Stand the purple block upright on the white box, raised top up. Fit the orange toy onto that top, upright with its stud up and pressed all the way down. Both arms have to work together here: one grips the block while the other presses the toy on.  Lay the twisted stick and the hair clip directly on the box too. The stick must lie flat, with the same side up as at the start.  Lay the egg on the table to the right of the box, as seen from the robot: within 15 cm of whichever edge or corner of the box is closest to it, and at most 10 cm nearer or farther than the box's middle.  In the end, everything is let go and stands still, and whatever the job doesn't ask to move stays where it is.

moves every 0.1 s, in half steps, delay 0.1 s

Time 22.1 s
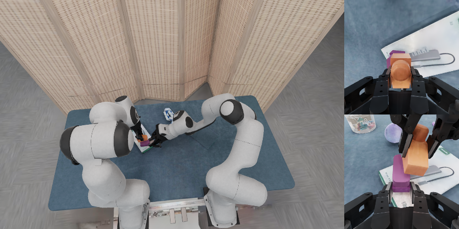C558 R458786370424564490488501599029e577687363 L447775374521595476486528595028e440632305

R499512510 L498506498
R499512512 L498506498
R499512512 L498506498
R499512510 L498504498
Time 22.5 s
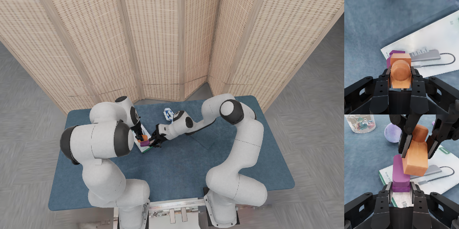C558 R458787370424564490488501599029e577687363 L447776374522595476487527595028e440632305

R499508506
R498506504
R496504500
R496502500
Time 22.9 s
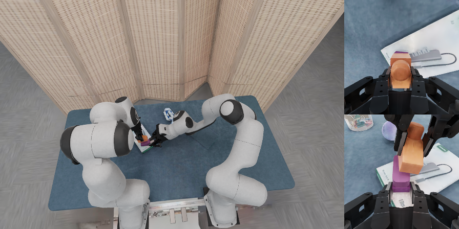C558 R458788372424565491489500599029e578687363 L447776374522595476488527596028e440632305

R496500500
hold
hold
hold
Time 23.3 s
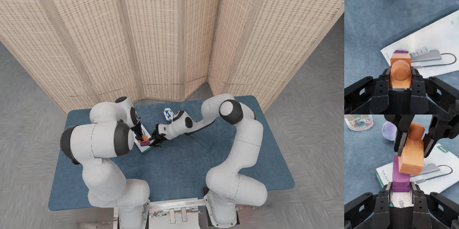C558 R457788372424565491488500599029e577687363 L447776374522595476488527596028e440632305

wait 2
L502500498
L505500494
L507500493
L507498489
L509498487
L512498485
L516496486
